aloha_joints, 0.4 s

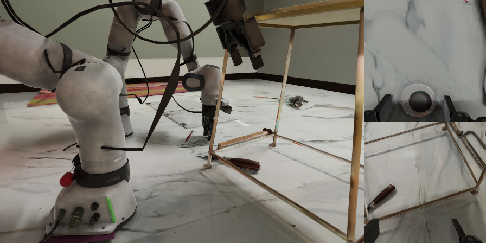R joints -4 -63 -7 -160 -1 125 -9, 352 -358 395, 47 2 -88, 0 -100 -3, 88. L joints -5 20 -14 -141 12 159 -30, 440 138 12, -2 0 -100, -1 -100 0, 68. Camera 82 -837 431, 21 93 -31, 97 -22 0
[-0.088, 0.345, -0.240, -2.462, 0.208, 2.768, -0.515, 0.77, -0.068, -1.094, -0.127, -2.798, -0.021, 2.188, -0.155, 1.00]

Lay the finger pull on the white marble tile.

[-0.102, 0.345, -0.224, -2.467, 0.212, 2.792, -0.519, 0.77, -0.068, -1.094, -0.127, -2.798, -0.021, 2.188, -0.155, 1.00]
